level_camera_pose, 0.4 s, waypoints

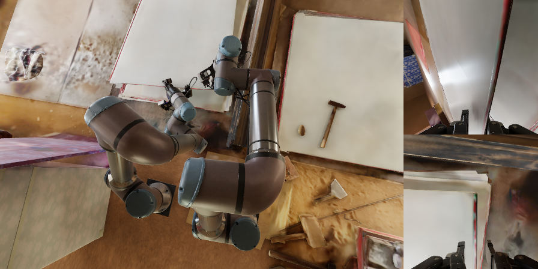R -41 880 430, -25 97 3, -12 0 -99, 30. L -312 944 476, -53 46 71, -7 82 -57, 20. Camera 1136, -11 98 19, 99 11 0
R490720357475597503488500401030 L422736369447546571493582443020

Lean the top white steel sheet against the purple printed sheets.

R510699356475597503488500401088 L422736369447546571493582443000
